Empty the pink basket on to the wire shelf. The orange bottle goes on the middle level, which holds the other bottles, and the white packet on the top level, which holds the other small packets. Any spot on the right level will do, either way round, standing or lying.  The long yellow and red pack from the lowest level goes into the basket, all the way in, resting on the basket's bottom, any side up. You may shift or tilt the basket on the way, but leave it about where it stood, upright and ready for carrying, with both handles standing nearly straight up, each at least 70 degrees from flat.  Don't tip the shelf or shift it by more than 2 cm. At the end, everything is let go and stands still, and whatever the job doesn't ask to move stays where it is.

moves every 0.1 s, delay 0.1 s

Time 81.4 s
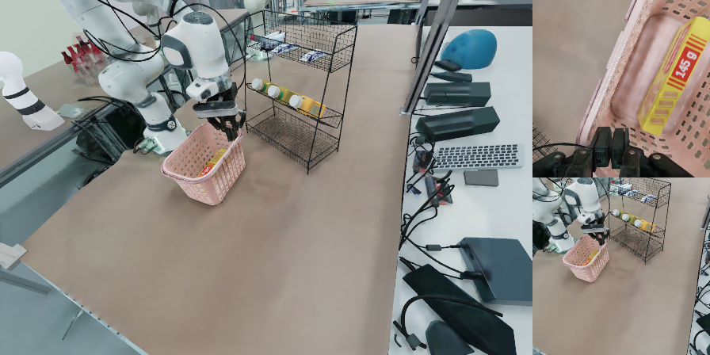C548 R451623411499600501400499503000e362494461

R502501499
hold
hold
hold
hold
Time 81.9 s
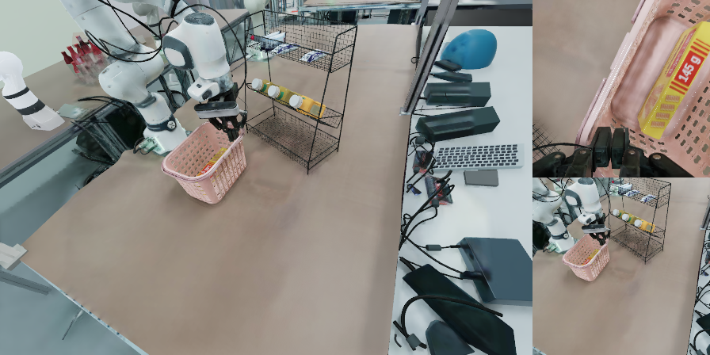C548 R452624411500600500400500504000e362494461

R494501495499502497500
R488502491499503494500
R476505483498505489500
R464507476498507485500
R457508469498507483500
R455508467497506482500
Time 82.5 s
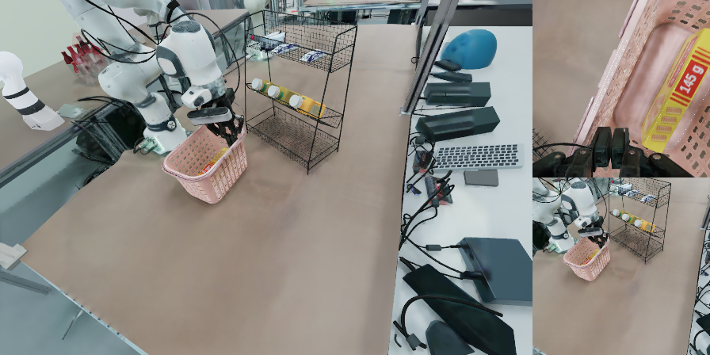C548 R450626405510599498401510511000e360494461

R464505479498504487500
R469506480498503488500
R474508478498503487500
R479507482498501489500
R477510479498502489500
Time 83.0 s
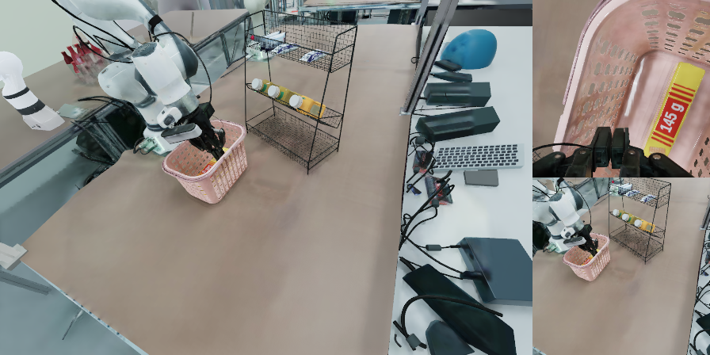C548 R439630391528596492407529520000e353494459

R478513476498502487500
R483511482499501490500
R485513482499500491500
R489513483499500491500
R499510488499499493500
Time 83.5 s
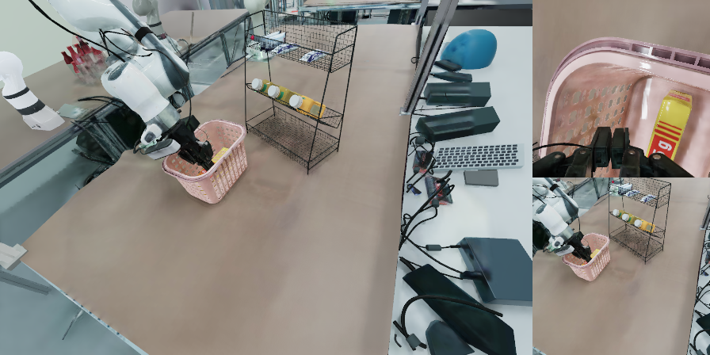C548 R433633382540591488412541525000e350495453

R508507493500498496500
R517502497500497498500
R522501497499497500500
R522502497499497501500
R521503496499497501500
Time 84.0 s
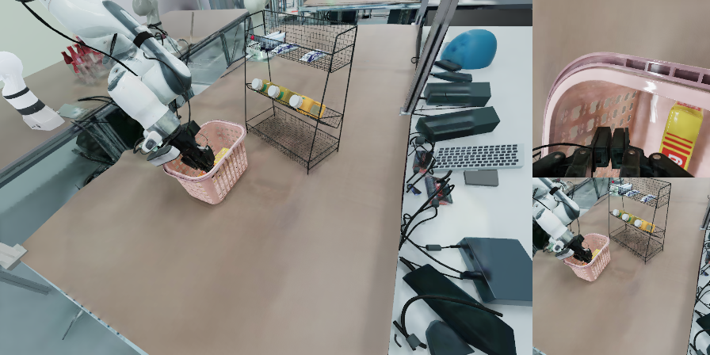C548 R438634379544589487415546526000e352497446

R520503496500497501500
R518502495500497500500
R515502496500496500500
R509501497500496500500e515499500
R508501498500496500500e513499501
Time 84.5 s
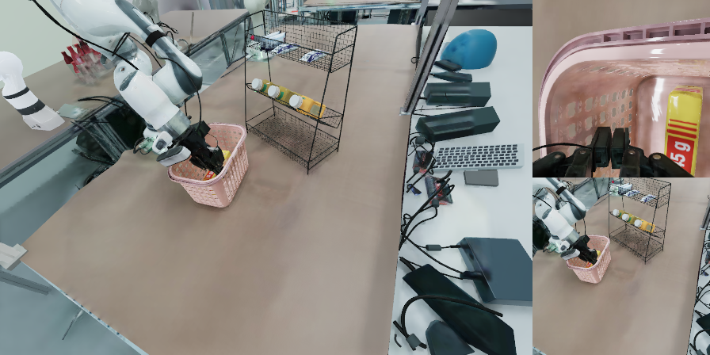C548 R445635377543589486415546526000e359496444

R508501499500496500500
R510501500501496500500
R511501500501496500500
R510501501501496500500
R507501501501496500500
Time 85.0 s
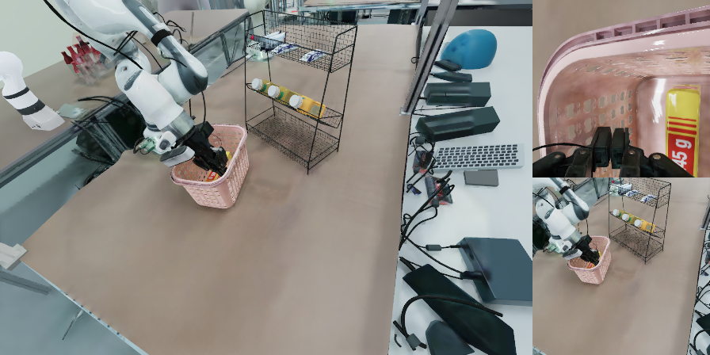C548 R447635376543589485415545526000e364496444

R505501502502496500500
R503501503502496499500
R502501503502497499500
R502501503502497499500
R502500503502496499500
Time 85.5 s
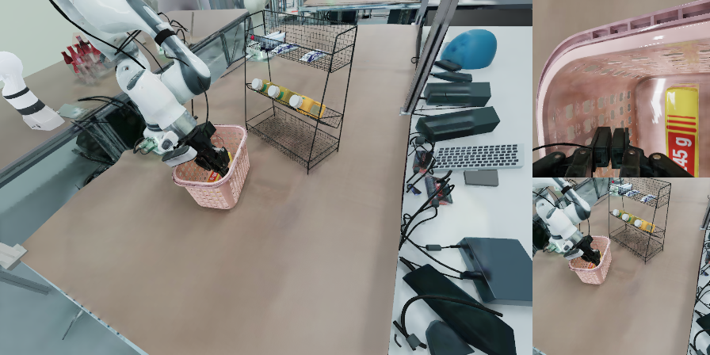C548 R448635375542589485414545525000e366496444

R501500504502497499500
R501500503501498499500
R501500503
R501500503
R500500503
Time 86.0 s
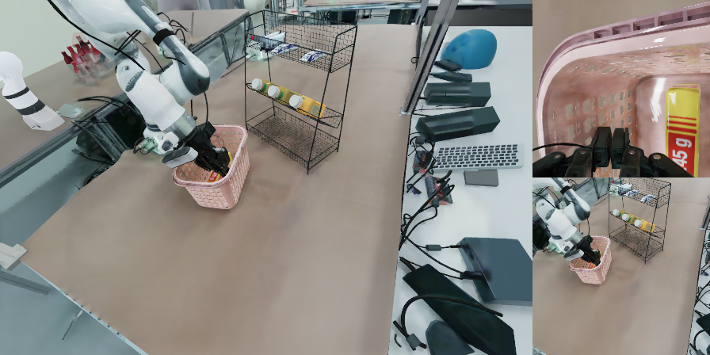C548 R449635376543589487414545524000e366496444

R500500502
hold
hold
hold
R497492504
R494484507
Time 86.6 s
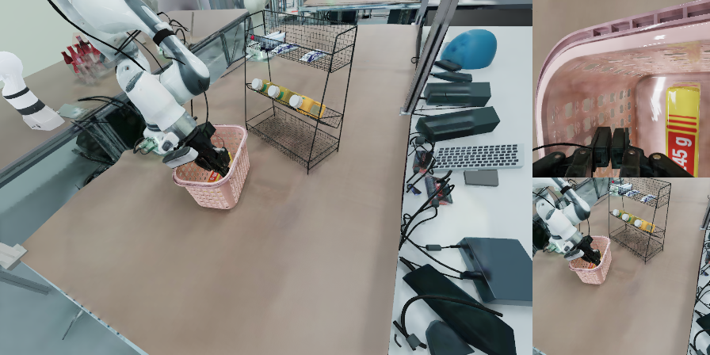C548 R449635376543589487414545524000e364496445

R488470513500500501500
R482459519
R476453534498500507500e441498565
R472449548496500513500e441502585
R469451561493500520500e446509598
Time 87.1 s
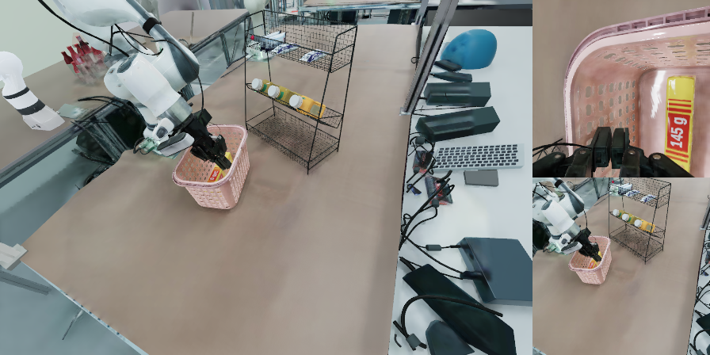C548 R447622382541590488412543520000e352496457

R466455569491501525500e451516601
R468467565490502524500e460519586
R471479556490504521500
R474489546491505518500
R479498542492505517500
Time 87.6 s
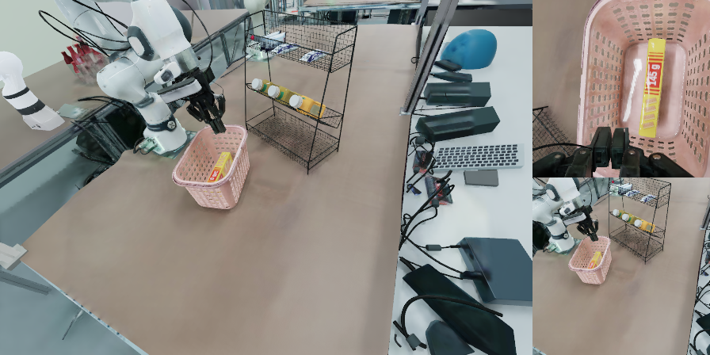C548 R443606407520596482403522513000e338500482

R485502540492505516500
R490504538493505514500
R493505529494505511500
R495504524494505510500
R496503520495505509500
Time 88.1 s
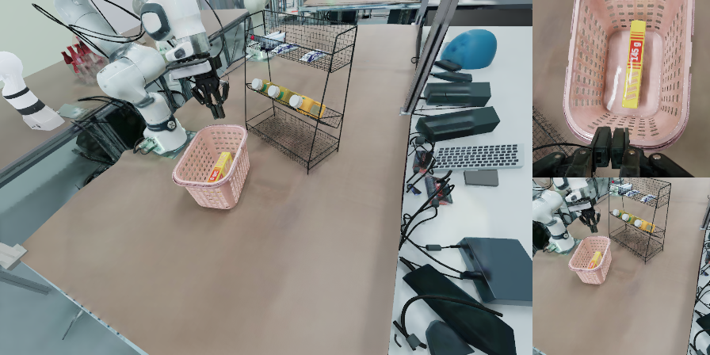C548 R442605422507597475402511513000e333503489

R496503518495504509500
R497503515496504508500
R497504512496504508500
R497505509496504507500
R497505508497504507500
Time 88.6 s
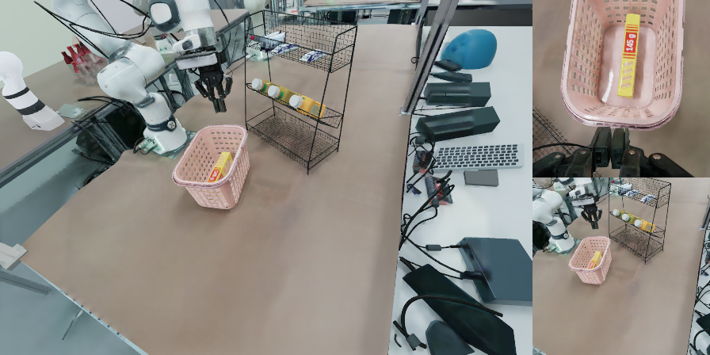C548 R443604429502596472401506514000e333504490

R497506507497504506500
R498506507497504506500
R498507507497504506500
R498507505498504506500
R498508503498504505500
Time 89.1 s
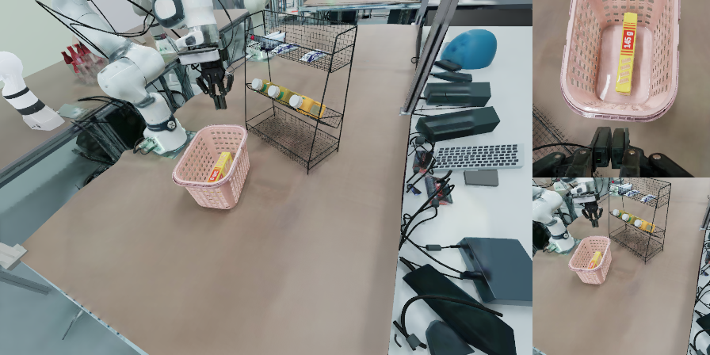C548 R443603432500596471401504514000e333504491

R498508500498504505500
R498508499499504505500
R497508499499504505500
R497508498498504504500
R498507498498503504500
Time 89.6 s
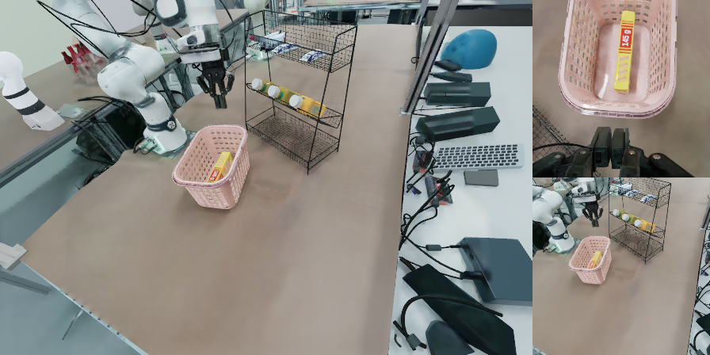C548 R442604433497596471401502516000e334503490

R499505497498502503500
R500502496
R500500496
R499498497
R499498498
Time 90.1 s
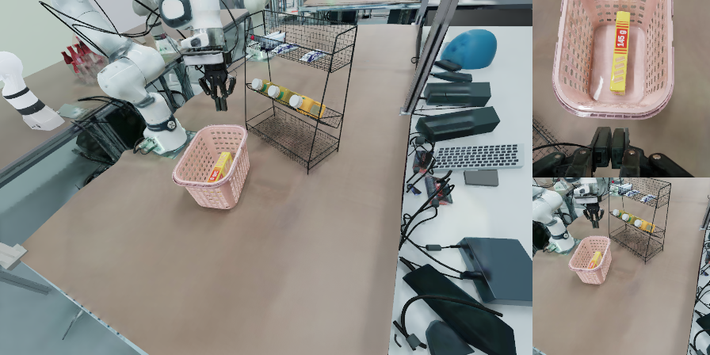C548 R442606433494595470402499517000e337502489

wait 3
R501506501500500499500
R503512501500502499500
R506526502500503499500
R508540503500504499500
R508550503501503499500
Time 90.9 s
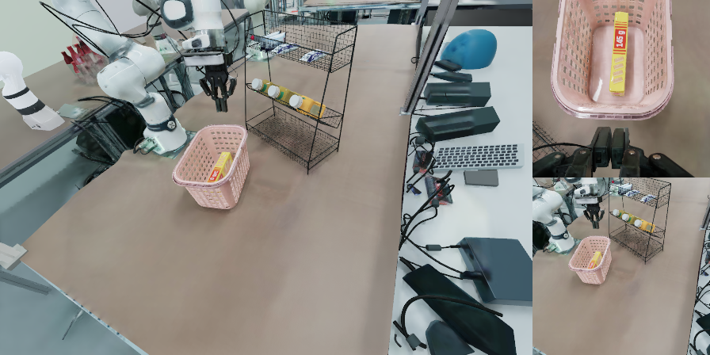C548 R443609433493595469402499520000e341501489

R506554502
R504551495
R502546489
R500532485
R500521484
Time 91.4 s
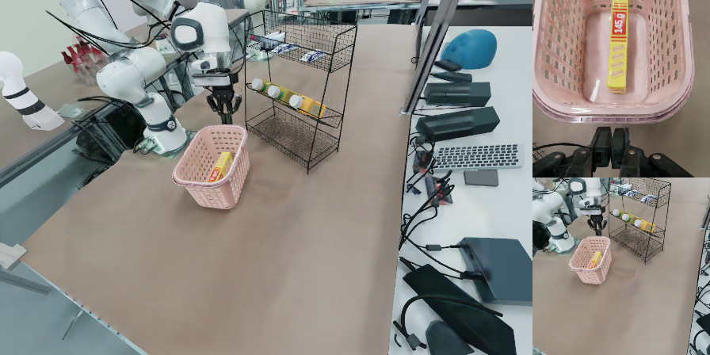C548 R443624431492595469402498521000e350498485

R500509487
R501501489
R501492491
R501486492
R501475491
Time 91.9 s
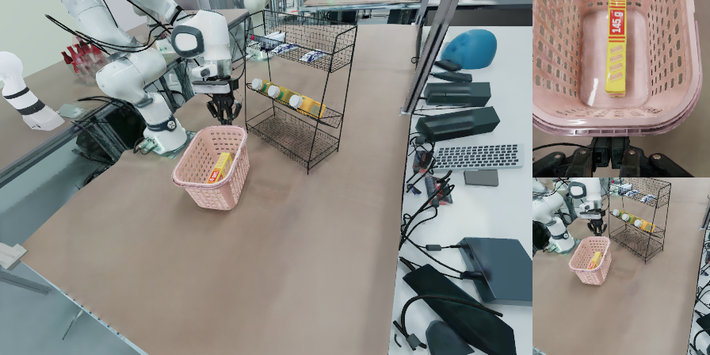C548 R443626428491595470403498523000e353497484

R499465491
R497456489
R495450489
R493447484501498498500
R492446480502498498500
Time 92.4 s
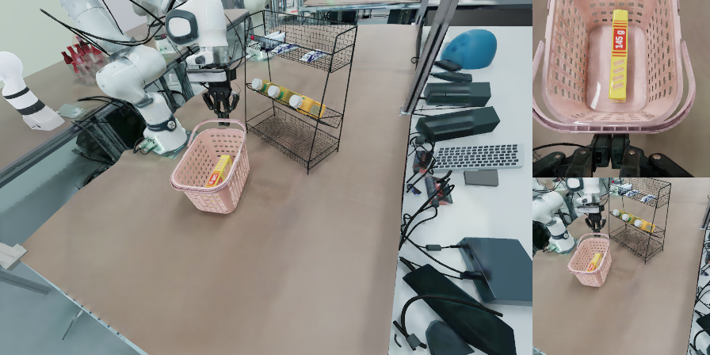C548 R443611422491594468403499523000e347499487

R491449474503498498500
R490452469503498499500
R490459463502498499500
R490465460
R490474460
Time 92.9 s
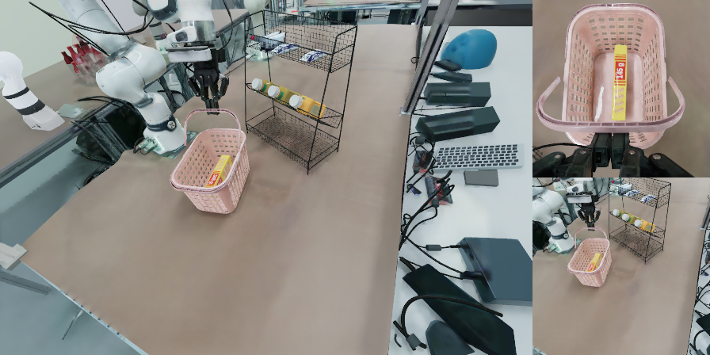C548 R440595411493595468403500523000e342501489

R491480461502498500500
R493487467502497500500
R495492473502497501500
R499484489502497501500
R503474501502498501500
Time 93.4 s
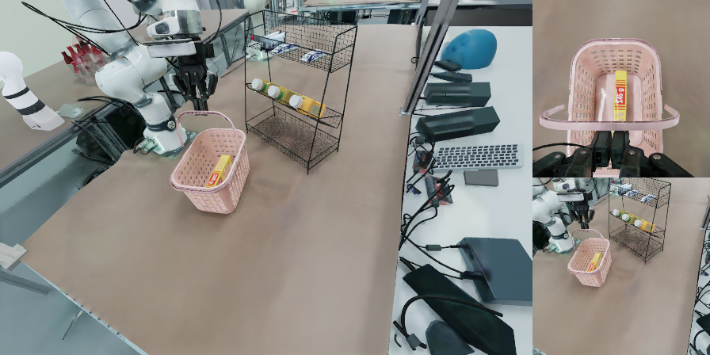C548 R436586398493595468403501523000e343500489

R505463511502498500500
R507457516502497500500
R506469515502497499500
R505483513503497499500
R504496510503497499500
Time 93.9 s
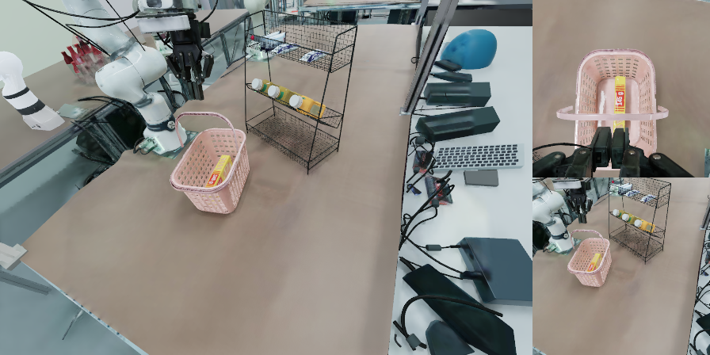C548 R437574399492594467403500524000e342500489

R503503509504497499500
R504504508504497499500
R504504508504497499500
R504504507503498499500
R503503505
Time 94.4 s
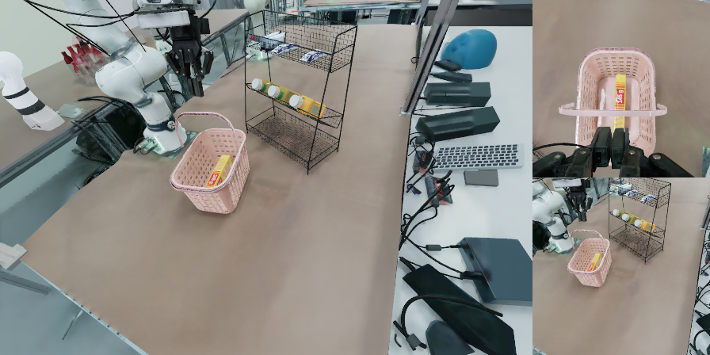C548 R437573401492595469402499522000e342501489

R501502503
R500502501
hold
hold
hold
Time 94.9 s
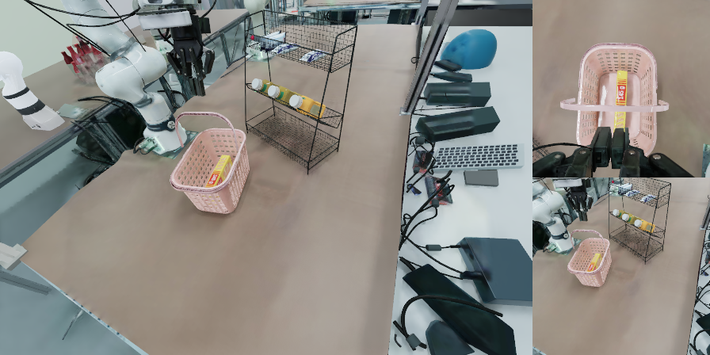C548 R438573402493595470402500521000e341501489

hold
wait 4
R498500493503500498500
R496500486507500496500
R492499473514499493500
R490499463519499491500
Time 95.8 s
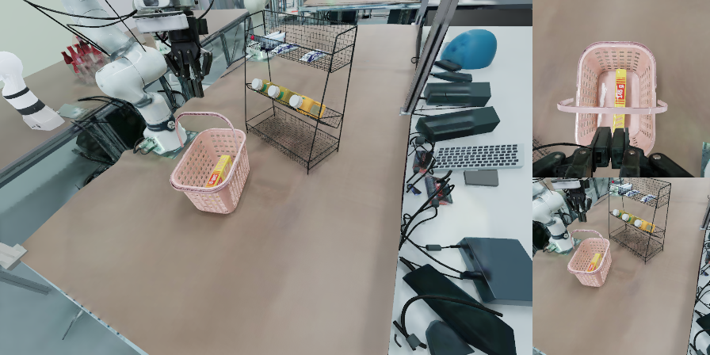C548 R436574400495596474402501521000e341500487

R495497468515499493500
R495497464516499493500
R495497463518499493500
R497496472514499495500
R494496466516499494500
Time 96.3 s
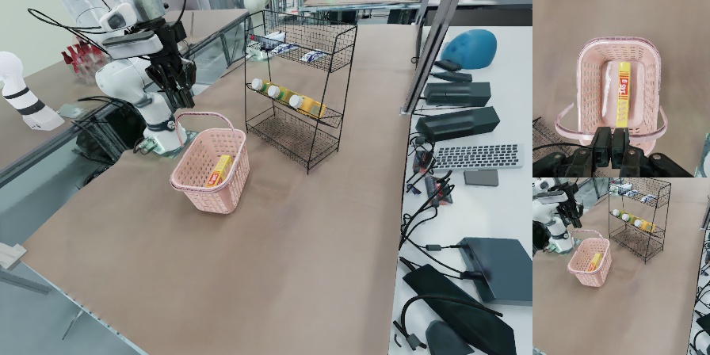C548 R431574388508600497403508521000e344497477

R493496463518499494500
R492499458519499493500
R491503452518499493500
R494512451515499495500
R496519451512499497500
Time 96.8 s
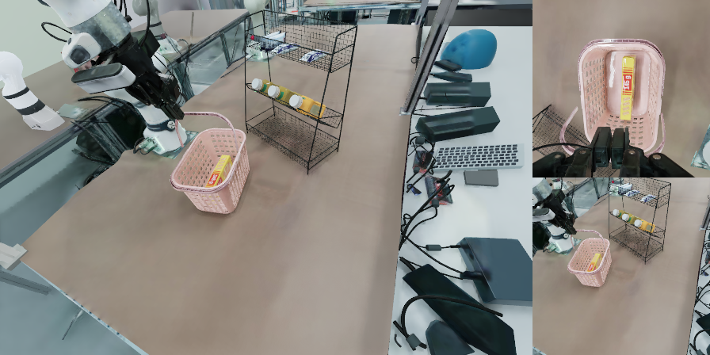C548 R427575375519596518404515522000e352495464

R498522456510499499500
R500526459507499500500
R500530460504499501500
R500532461
R501524468
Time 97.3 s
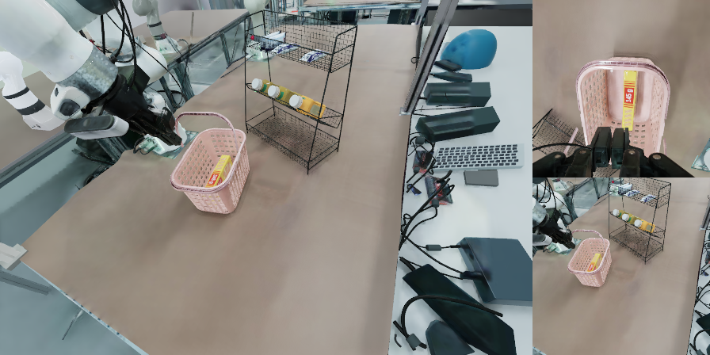C548 R426586362521594527404515522000e364495451

R501526466
R501528464
R501532461
R500527466
R500531467
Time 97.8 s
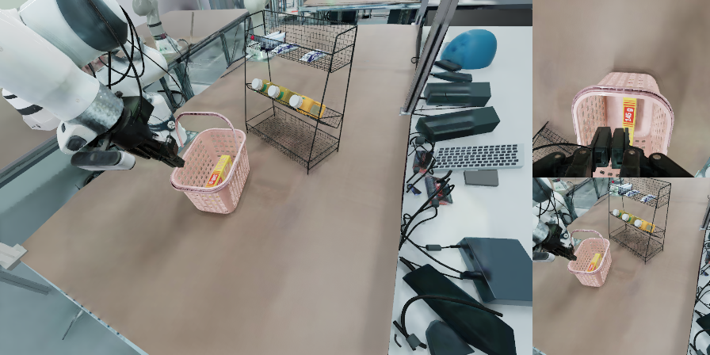C548 R426597353520594528403514522000e371498441

R501534467
R501536467
R501541474
R501545481
R502548490
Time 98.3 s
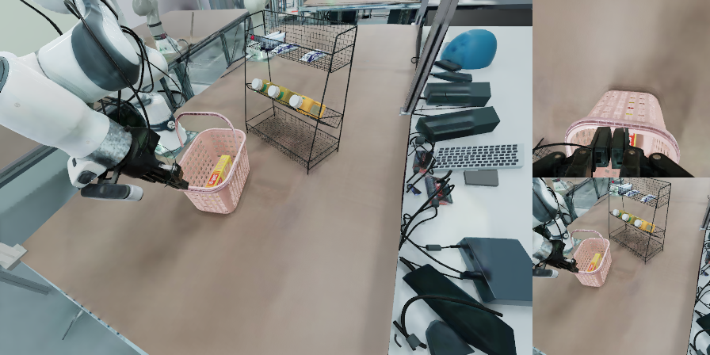C548 R426610345520594528403514522000e378501433

R503549497
R502537500
R503532506
R505528510
R506519514
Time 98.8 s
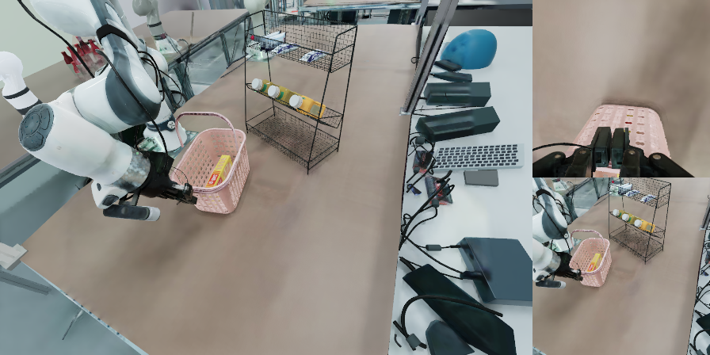C548 R426625346519594528403513522000e382504429

R506512516
R505503514
R505495512
R504485510
R503478508
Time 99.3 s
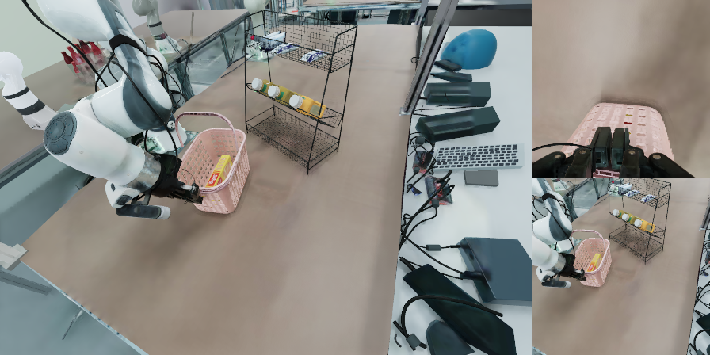C548 R427628350519594528403513521000e382504430

R502469509
R502462511
R501454517
R500448521
R501444529501501503500
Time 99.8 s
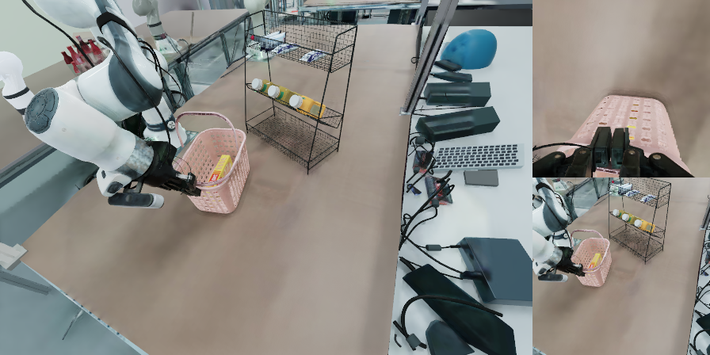C548 R429616351522594527404516521000e377500436

R502442534501501503500
R503445541500501503500
R503449545500502503500
R502457549499502503500
R501463550499502503500
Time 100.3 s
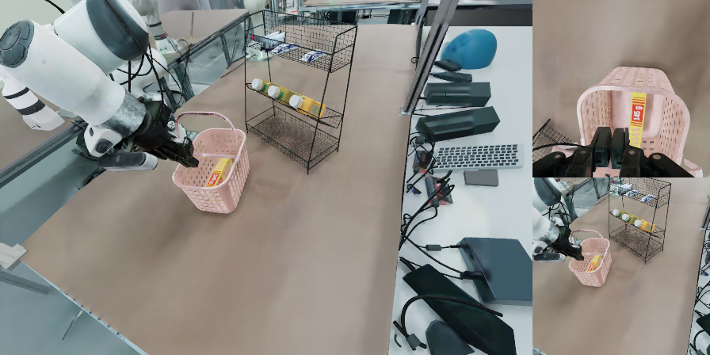C548 R433598361522593528404517521000e370496445

R500471550499502503500
R499477549499502504500
R497484541499502504500
R496489534499502504500
R492480517498502504500
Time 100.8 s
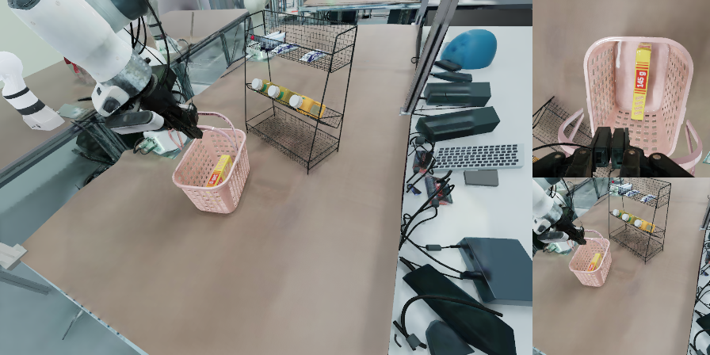C548 R436588376522593528404517521000e361494456

R490469503498502504500
R488459491498502504514
R488453484498502504509
R487459480499502504530
R487467478499503504523
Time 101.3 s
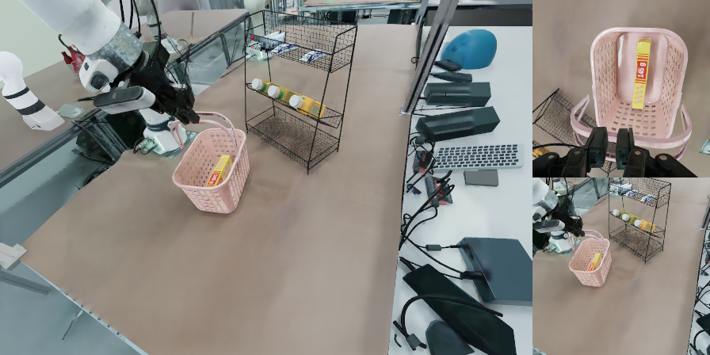C548 R436577378523593528404517520010e358494459

R487475476499503505540
R488480475500502505540
R491488479500502505537
R493494484500501505530
R494499489500501505523
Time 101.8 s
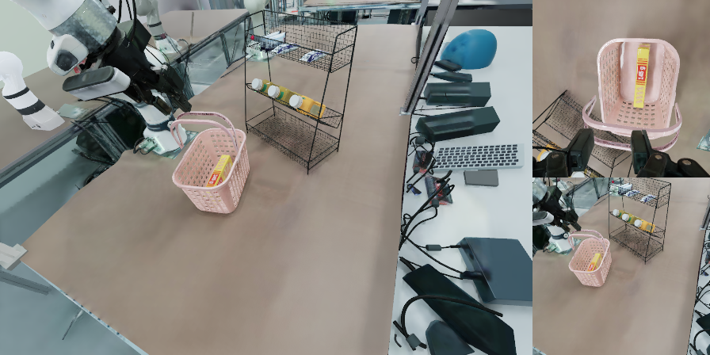C548 R434567372523593527404518522046e359494457

R494500492500501505517
R494500493499501504510
R493499494499501504500
R494499495499501504500
R496499497500501503500
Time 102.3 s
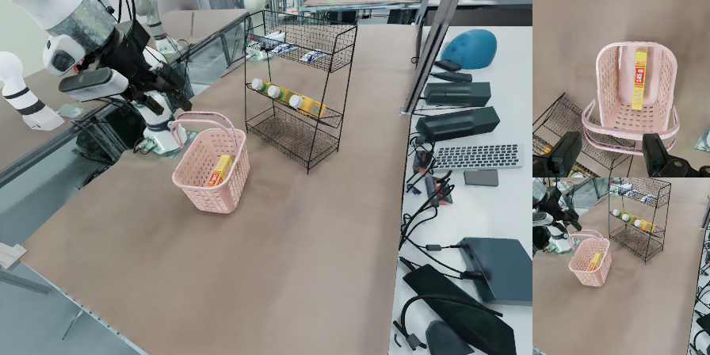C548 R433567370522594527404516522062e360494456

R499500498
hold
hold
hold
hold
